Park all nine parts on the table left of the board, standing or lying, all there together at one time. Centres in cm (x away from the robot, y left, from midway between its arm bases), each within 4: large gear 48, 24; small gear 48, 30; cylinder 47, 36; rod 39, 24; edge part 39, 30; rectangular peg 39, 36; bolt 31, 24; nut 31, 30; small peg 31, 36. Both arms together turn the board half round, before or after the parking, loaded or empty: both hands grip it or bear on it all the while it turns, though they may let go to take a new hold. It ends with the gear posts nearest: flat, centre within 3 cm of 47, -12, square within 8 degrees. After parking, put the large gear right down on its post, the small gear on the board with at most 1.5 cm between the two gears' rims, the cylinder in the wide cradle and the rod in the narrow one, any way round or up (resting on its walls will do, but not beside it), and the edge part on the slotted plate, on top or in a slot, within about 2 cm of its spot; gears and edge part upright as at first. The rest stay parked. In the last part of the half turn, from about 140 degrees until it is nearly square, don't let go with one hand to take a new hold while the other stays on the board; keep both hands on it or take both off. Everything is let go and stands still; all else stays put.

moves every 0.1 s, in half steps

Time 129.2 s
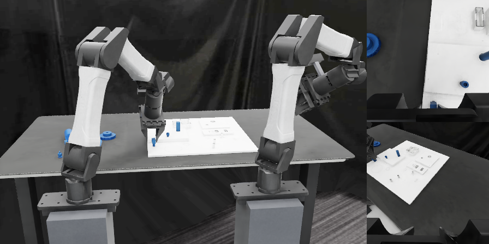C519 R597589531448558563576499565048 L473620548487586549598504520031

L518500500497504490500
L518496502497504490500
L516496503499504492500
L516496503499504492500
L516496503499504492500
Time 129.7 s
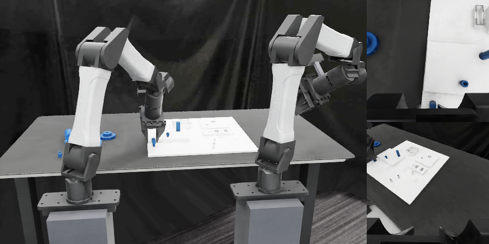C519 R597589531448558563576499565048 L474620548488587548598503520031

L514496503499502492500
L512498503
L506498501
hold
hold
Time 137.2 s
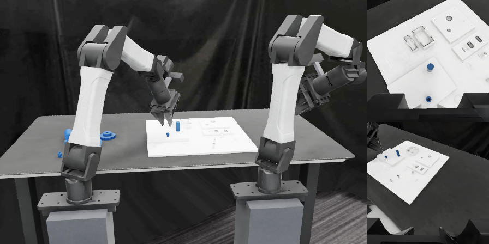C519 R597589531448558563576499565048 L487609561527582550589500453029

L497514494492500505500
L489506491492498505500
L489504493494498505500
L489504493494498505500
L489504495494498505500
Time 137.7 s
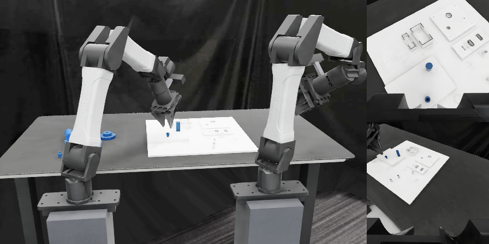C519 R597589531448558563576499565048 L487610560526583549588500453029

L492502497
L494502499
L494502499
L494504499
L496502500
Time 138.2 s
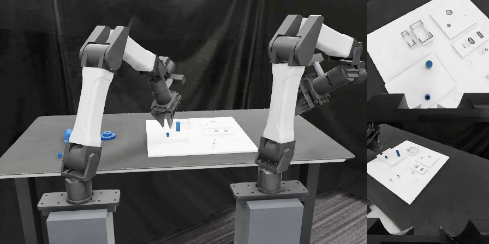C519 R597589531448558563576499565048 L487610559525585547588500453029

hold
hold
L505510516
L511518529
L510534527498500502500
L505544516494500503500
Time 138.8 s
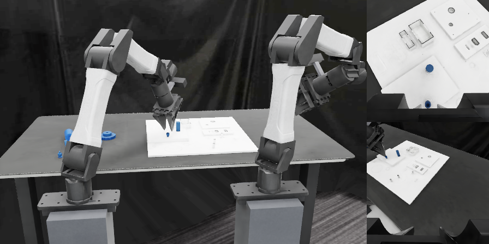C519 R597589531448558563576499565048 L488615562524586544588499453029

L501538506
L500526504498500502500
L501506506
L503498508
L503496508
L503496508
L503496508
L503498508
L503498508
L503498508
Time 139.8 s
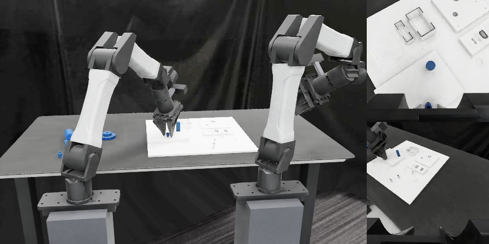C519 R597589531448558563576499565048 L488619561523588541588499453029

L503498508
L501498506
L500500504
hold
hold
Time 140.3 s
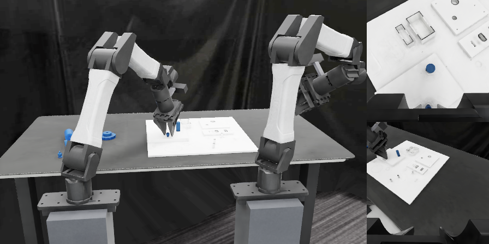C519 R597589531448558563576499565048 L488619563524587543588499453029

hold
hold
L498502498498498500471
L498502498498498500471
L498502498498498500485
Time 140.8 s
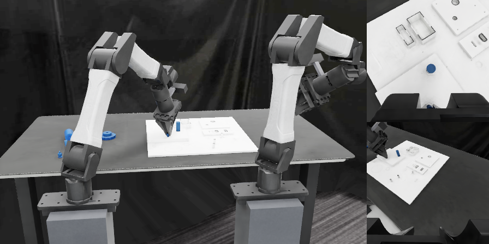C519 R597589531448558563576499565048 L488619563523587543588500453010

L500502498498500500491
L500502496498500500491
L500502496498500500491
L500490498500500498491
L500476498504500498491
L502448504511498493491
L505422510519498490491
L487398509527492486491
L468376507537484483491
L423392487535470483491
L383428468527458488491
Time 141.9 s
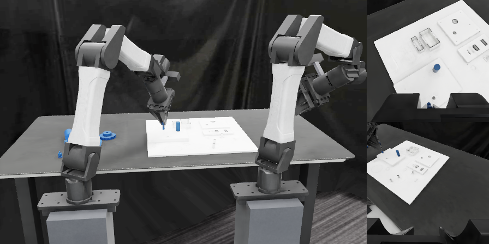C519 R597589531448558563576499565048 L481607561524580555591500460010

L353466449517452490491
L344486438511450493491
L345490428508452495491
L349486425508454497491
L353484425510456497491
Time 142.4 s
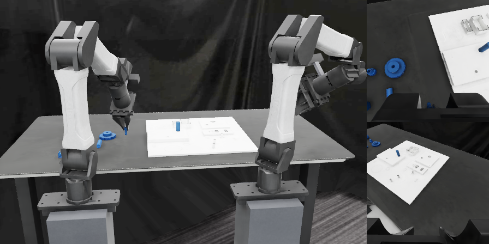C519 R597589531448558563576499565048 L448608546505580560600501490010

L355488425510456497491
L357492425510456499491
L359496428510458499491
L390520442500468498491
L422544457489478495491
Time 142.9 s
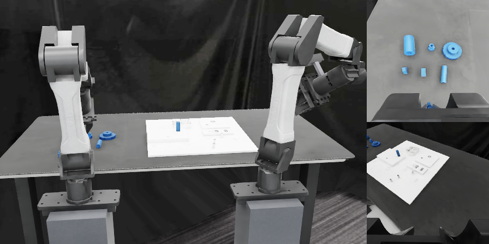C519 R597589531448558563576499565048 L417609531483579559597502525010

L468560477481492494491
L497570488477502490491
L511558493483506489491
L510534501491506491491
L509508507499506494491
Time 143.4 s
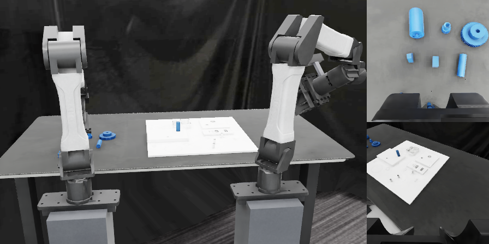C519 R597589531448558563576499565048 L414621528484587546596502529010

L509500509504506496491
L509500509504506496491
L509500507504506496491
L509500507504506496491
L509500507504506496491
L509500505504504496491
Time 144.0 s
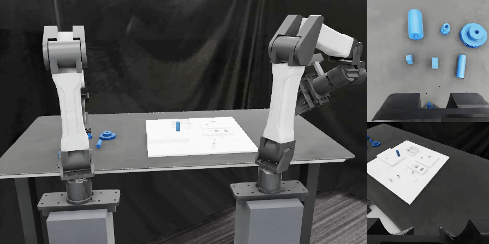C519 R597589531448558563576499565048 L414621529485587547596502527010

L508500503
L508500501
L504500500
hold
hold
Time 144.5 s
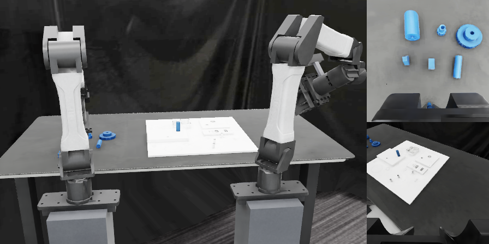C519 R597589531448558563576499565048 L415621529487587548597500526010

hold
hold
L500500496498500500520
L500500498498500500520
L500500498498500500518
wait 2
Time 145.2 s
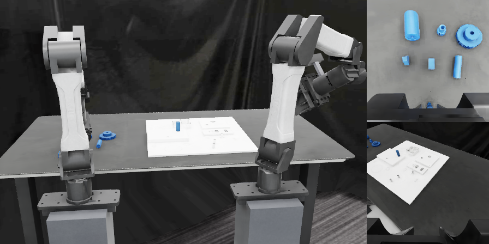C519 R597589531448558563576499565048 L415621529487587548597500526029

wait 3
L498488498504500502500
L498476498508500503500
L499466494511500505500
L501456492514500505500
L502452482508498503500
L505456471
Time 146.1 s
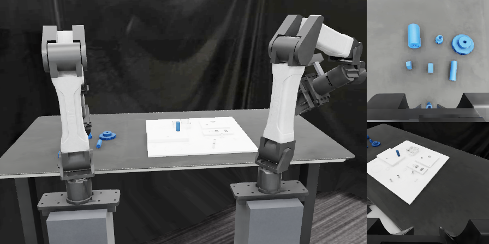C519 R597589531448558563576499565048 L414615530486583554597500526029

L518440480500502500500
L528416497504504502500
L562416539512514503508
L593428572518522502508
L618460578512528501505
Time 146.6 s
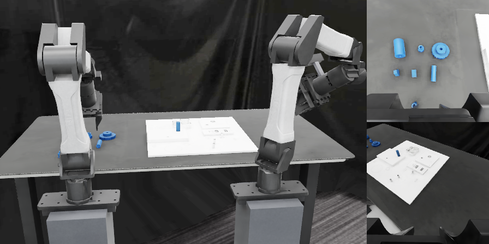C519 R597589531448558563576499565048 L427603535493581559599499512038

L621482575504528500500
L617492576500526502500
L618490578502526502500
L618484580504528502500
L619484578504528500500
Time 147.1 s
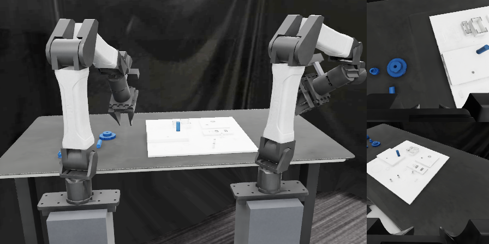C519 R597589531448558563576499565048 L454604549509582557599499486037

L619488576504530500500
L621490571502532502500
L623494567498536502500
L624494565496538502500
L620502563496536502500
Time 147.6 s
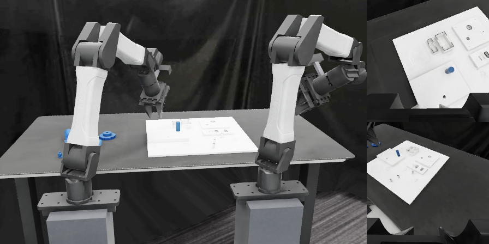C519 R597589531448558563576499565048 L479603566520581555594501465037

L618510560494534503500
L590520542494524503500
L565528528494514501500
L529522505494506501500
L512510501494504501500
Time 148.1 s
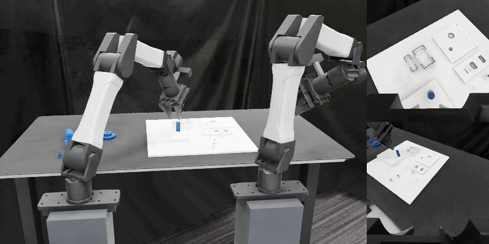C519 R597589531448558563576499565048 L494607575525583551589501454037

L506498499
L506494501
L506496501
L506500499
L504500500
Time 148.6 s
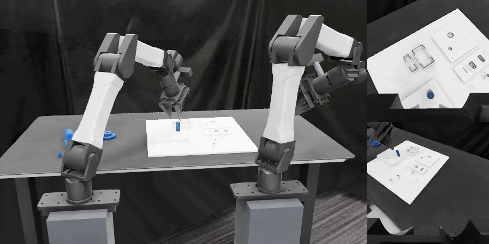C519 R597589531448558563576499565048 L494607575526583550589500454037

hold
hold
hold
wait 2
L507506513
L514514527504500500500
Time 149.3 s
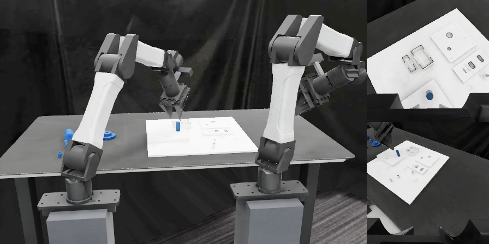C519 R597589531448558563576499565048 L495607576526583549588500453037

L519530532502500500500
L517546531
L510550519496500502500
L505548510496500504500
L500532504498500502500
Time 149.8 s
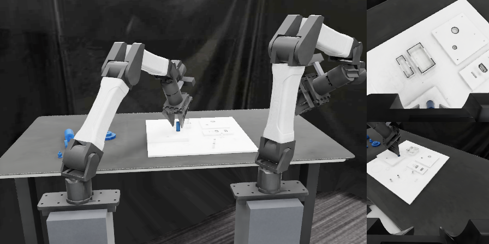C519 R597589531448558563576499565048 L496617578525586545588500453037

L500518502500498502500
L500506502
L500504504
L500504504
L500504504
L500504504
L500504504
L500504502
L502504502
L502504502
L500506498
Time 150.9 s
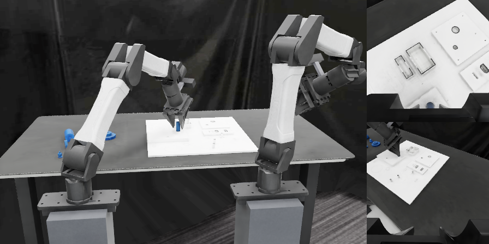C519 R597589531448558563576499565048 L497618579525585546588500453037

L500506496
L498506496
hold
hold
hold
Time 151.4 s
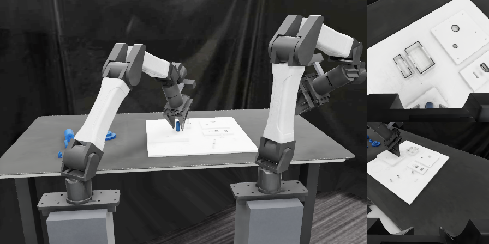C519 R597589531448558563576499565048 L497619579525585546588500453037

L498498500500500500469
L498498500500500500469
L498498500500500500483
L498498500500500500494
L498498500500500500494
L498498500500500500494
L498486500
L498474502504500498490
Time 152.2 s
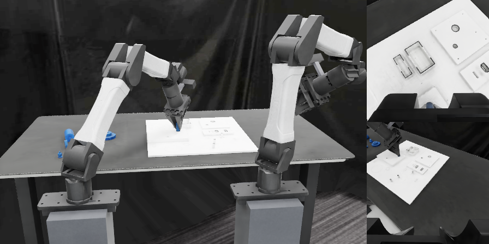C519 R597589531448558563576499565048 L497619579525585546588500453013

L505444514513498493490
L510412525523498488490
L495390516531494485490
L479370508536490481490
L444380483535482483490
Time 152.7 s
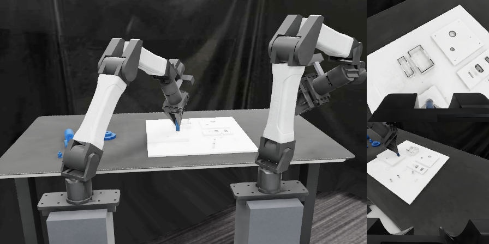C519 R597589531448558563576499565048 L496613577527581552589500454013

L414404460529476485490
L389436448523470488490
L380458443519468490490
L384464442517470492490
L390460442519472492490
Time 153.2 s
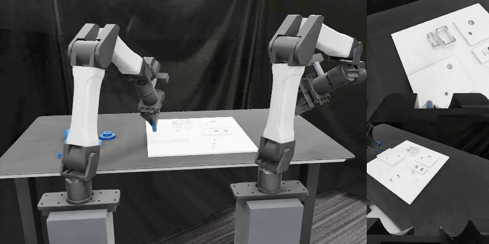C519 R597589531448558563576499565048 L475610561520579558595500468013

L392458438520472494490
L387462432518472494490
L387472424512474497490
L384482416508474497490
L388488418508476499490
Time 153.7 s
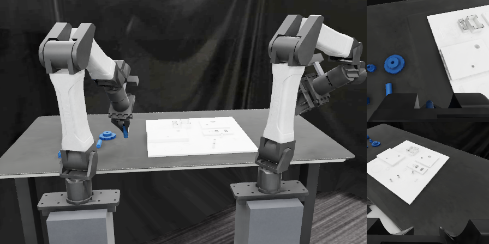C519 R597589531448558563576499565048 L449609541507577564599500488013

L392490417508478499490
L414514434498484500490
L433538450486488499490
L469556469476498498490
L492564479472504497490
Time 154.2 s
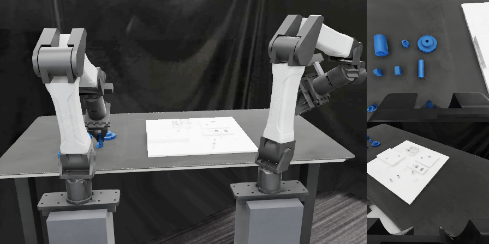C519 R597589531448558563576499565048 L432614531496579561600502505013

L507554485476508496490
L507536491482508496490
L508510499491508495490
L508498501496508496490
L508498501496506496490
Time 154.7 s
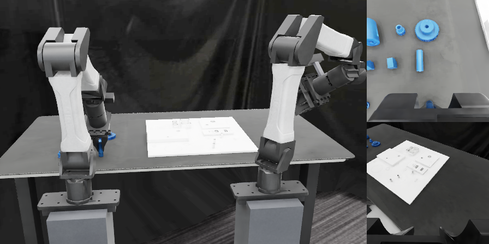C519 R597589531448558563576499565048 L432621529496584553600502504013

L508498501496506496490
L506498501496506496490
L506498499496506496490
L506498499498506496490
L506498497498504496490
L504498496
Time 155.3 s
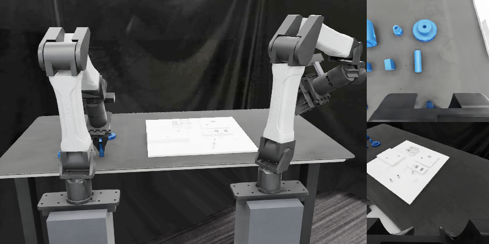C519 R597589531448558563576499565048 L433621530498585553600501502013

L504498498
hold
hold
hold
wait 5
L498498502502500502520
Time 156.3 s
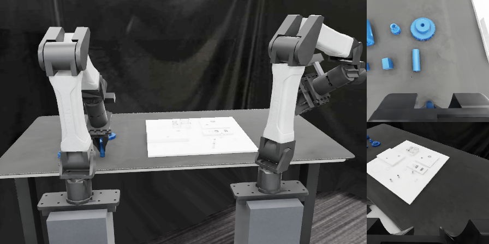C519 R597589531448558563576499565048 L433621529500586552600500501013

L498498502500500502520
L498498502500500502519
L498498502
L498496504
L499496506
L499474506512500501500
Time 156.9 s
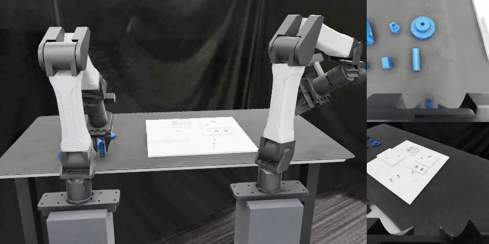C519 R597589531448558563576499565048 L433621529500586551600500501033

L501452506522500500500
L500432502530500499500
L500426496532500501500
L499444492522500500500
L499466488512500501500
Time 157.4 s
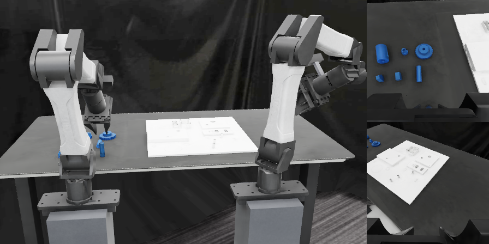C519 R597589531448558563576499565048 L433606532499574568600500501033

L495474531512500501518
L491464577518498500518
L486464630520498500509
L483468664520496500500
L483488662512496501500
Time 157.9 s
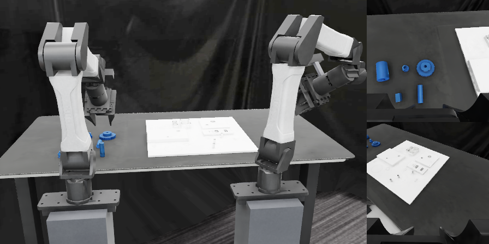C519 R597589531448558563576499565048 L431603549498572570600500502051

L483506648504496500500
L485536618496498500500
L487560598490498499500
L489566557488498499500
L493560533490498499500
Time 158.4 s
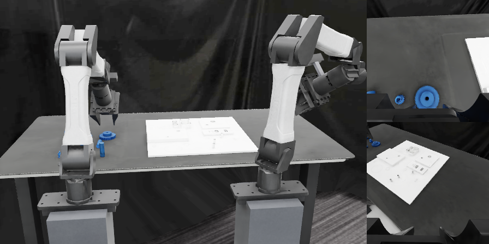C519 R597589531448558563576499565048 L430613571498576565600500503051

L495532512
L495510509
L495498511
L495498509
L495500507
